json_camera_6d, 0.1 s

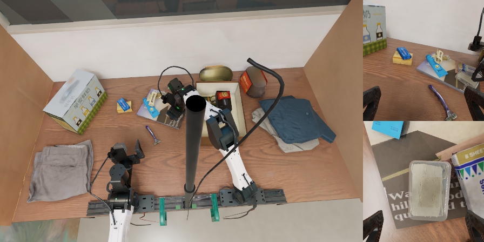R -30 -46 1085, -22 32 92, 55 -74 39, 86. L -240 103 894, -7 -80 60, 97 -19 -13, 94. Camera 1007, -2 -47 -88
{"right": {"position": [-0.030, -0.046, 1.085], "rotation": [-0.802, -0.597, 0.013, 0.555, -0.737, 0.387], "gripper": 0.086}, "left": {"position": [-0.240, 0.103, 0.894], "rotation": [-0.219, -0.575, -0.788, 0.973, -0.188, -0.134], "gripper": 0.094}}

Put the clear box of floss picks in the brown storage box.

{"right": {"position": [-0.031, -0.048, 1.082], "rotation": [-0.802, -0.597, 0.002, 0.551, -0.739, 0.387], "gripper": 0.087}, "left": {"position": [-0.240, 0.103, 0.894], "rotation": [-0.219, -0.574, -0.789, 0.973, -0.187, -0.134], "gripper": 0.094}}
